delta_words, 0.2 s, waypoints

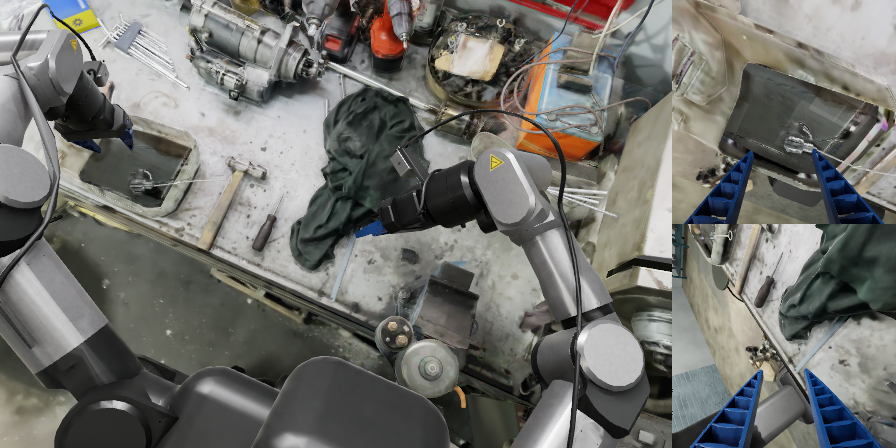R 60 855 227, -69 72 -10, 69 69 24, 41. L -429 886 406, -3 100 -2, 99 3 10, 57. Camera 996, 0 96 27, 100 0 0

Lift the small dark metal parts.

R right 17 down 57 near 15 tipaway 7 ccw 17 tipright 19 open 1 L right 0 tipaway 0 open 1
